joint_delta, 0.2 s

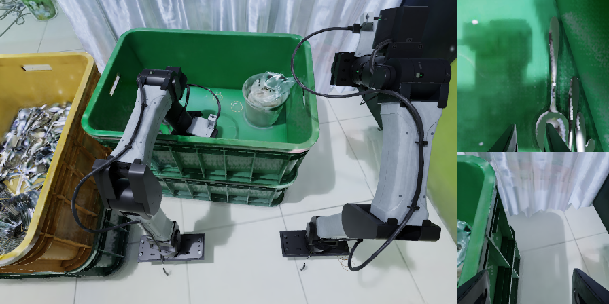R joints -4 81 117 -75 0 0, 330 -253 522, 78 -6 -62, -8 -100 0, 59. L joints -9 95 95 -92 22 105, 264 120 310, -10 -37 -92, -92 40 -6, 21. Camera -120 33 941, 48 0 -87, -3 -100 -2

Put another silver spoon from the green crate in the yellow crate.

R500500500500500500501 L498502500488520512501
